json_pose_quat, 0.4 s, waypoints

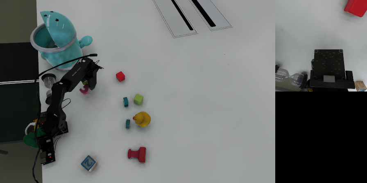R 107 111 37, -20 -19 -96, 59 -81 4, 23. Camera 148 -200 523, 21 43 -88, 94 -34 6
{"arm": {"position": [0.107, 0.111, 0.037], "rotation": [0.060, 0.942, 0.304, -0.126], "gripper": 0.023}}

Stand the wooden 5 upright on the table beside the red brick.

{"arm": {"position": [0.116, 0.112, 0.041], "rotation": [0.015, 0.952, 0.305, -0.035], "gripper": 0.000}}
